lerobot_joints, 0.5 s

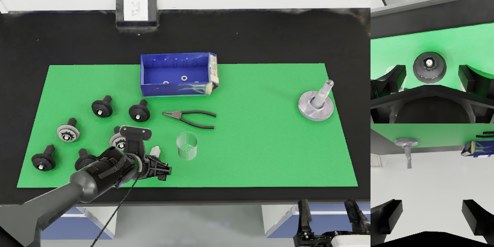R joints 1 0 0 6 12 -2, 182 -293 177, 100 2 -10, -2 100 5, 85. L joints -34 98 -54 11 29 -33, 319 109 65, 38 -13 -91, 18 98 -6, 85. Camera -2 -5 849, 50 1 -87, 0 -100 -1
{"right_j1.pos": 0.6, "right_j2.pos": -0.2, "right_j3.pos": 0.0, "right_j4.pos": 6.3, "right_j5.pos": 11.7, "right_j6.pos": -2.5, "right_grip.pos": 100, "left_j1.pos": -33.8, "left_j2.pos": 98.1, "left_j3.pos": -54.1, "left_j4.pos": 11.3, "left_j5.pos": 29.1, "left_j6.pos": -33.4, "left_grip.pos": 100}

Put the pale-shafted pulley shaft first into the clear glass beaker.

{"right_j1.pos": 0.6, "right_j2.pos": -0.2, "right_j3.pos": 0.0, "right_j4.pos": 6.3, "right_j5.pos": 11.7, "right_j6.pos": -2.5, "right_grip.pos": 100, "left_j1.pos": -32.9, "left_j2.pos": 102.3, "left_j3.pos": -53.9, "left_j4.pos": 9.9, "left_j5.pos": 23.3, "left_j6.pos": -32.4, "left_grip.pos": 100}
